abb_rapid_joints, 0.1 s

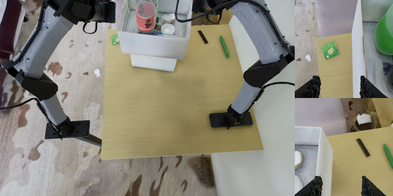R joints 35 104 128 -81 30 38, 376 -233 343, 68 -12 -73, -20 -98 -2, 43. L joints -45 108 131 -73 -22 -25, 367 133 342, 69 -15 -71, -20 -98 1, 44. Camera -178 9 841, 35 -1 -94, -6 -100 -1
T_ROB_R: MoveAbsJ [35.2,103.7,128.4,-80.8,29.9,37.6], vmax, fine, tool0;
T_ROB_R: g_MoveTo 43.4;
T_ROB_L: MoveAbsJ [-44.5,107.5,131.1,-73.4,-21.7,-25.1], vmax, fine, tool0;
T_ROB_L: g_MoveTo 43.8;

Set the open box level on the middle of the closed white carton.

Stop;
